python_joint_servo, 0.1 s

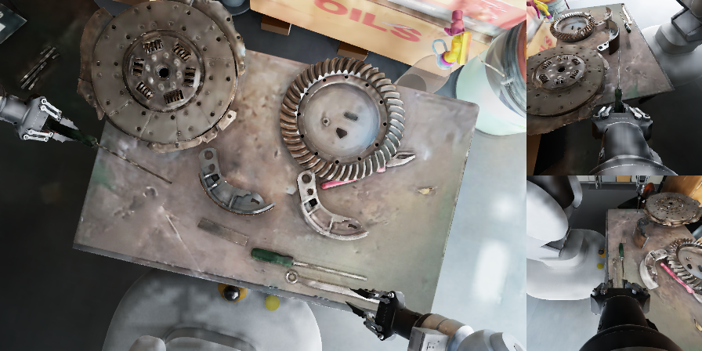R joints 25 -3 -100 115 21 5 -37, 218 -255 87, 2 57 -82, 100 -1 2, 26. L joints 10 -23 38 -67 -16 -22 74, 404 399 75, -8 -49 -87, -98 20 -2, 23. Camera 362 -36 995, 6 2 -100, 25 -97 -1
right.servo_j([0.439, -0.051, -1.743, 2.001, 0.361, 0.080, -0.646])
right.gripper.move(0.026)
left.servo_j([0.174, -0.396, 0.655, -1.172, -0.281, -0.390, 1.287])
left.gripper.move(0.023)

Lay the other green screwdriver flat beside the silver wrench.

right.servo_j([0.467, -0.050, -1.715, 2.143, 0.358, -0.043, -0.593])
right.gripper.move(0.027)
left.servo_j([0.255, -0.246, 0.658, -1.483, -0.295, -0.250, 1.101])
left.gripper.move(0.000)
